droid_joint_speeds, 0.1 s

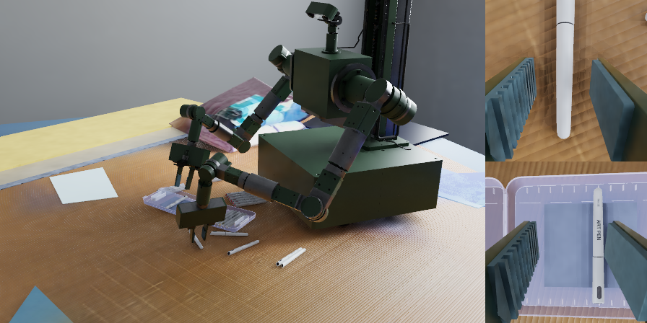R joints 129 -84 -107 -91 26 103 -13, 517 -165 96, 33 26 -91, 62 -78 0, 43. L joints -125 -81 140 -83 -46 84 39, 543 138 30, 2 -37 -93, -100 -5 0, 34. Camera 943 1680 876, -32 -88 -34, -94 34 0

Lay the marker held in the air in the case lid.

[0.00, 0.00, 0.00, 0.00, 0.00, 0.00, 0.00, 0.51, 0.01, 0.00, 0.00, 0.03, 0.00, -0.03, 0.03, 0.60]
